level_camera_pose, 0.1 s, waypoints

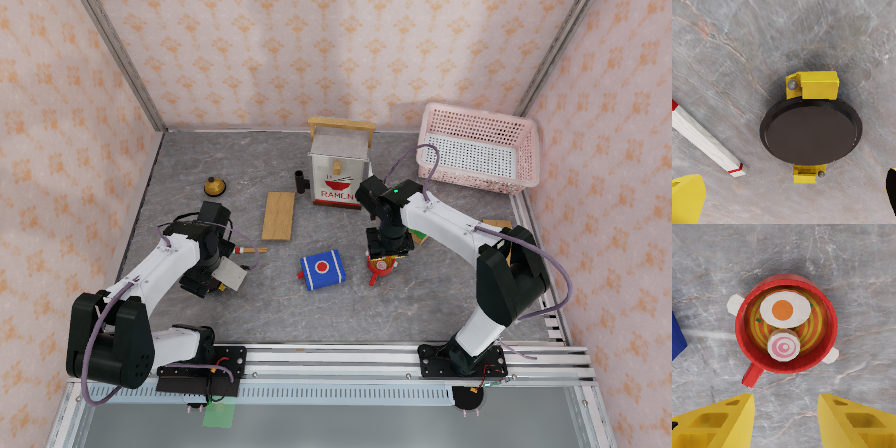R 127 833 400, 0 100 0, 99 0 11, 32. L -308 869 371, -21 97 14, -39 5 -92, 91. Camera 939, 1 86 50, 100 -1 0
R532708350500600500599500511032 L423717343479597514461505408091

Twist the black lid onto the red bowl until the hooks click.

R532709350500600500599500511031 L421718340476597510461500408092
